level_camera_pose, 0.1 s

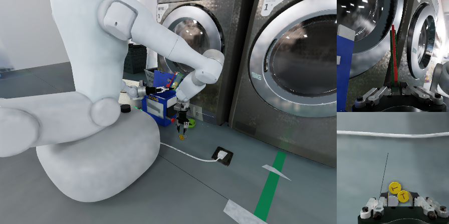R 87 675 916, -1 100 1, -85 -2 53, 36. L 29 418 1086, 98 -13 -12, -15 -26 -95, 13. Camera 728, 0 49 87, 100 0 0
R522669479499600501415498553036 L507605522598487488485474405013

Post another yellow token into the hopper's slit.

R523669479500600500415499552036 L507605522598487488485474405000
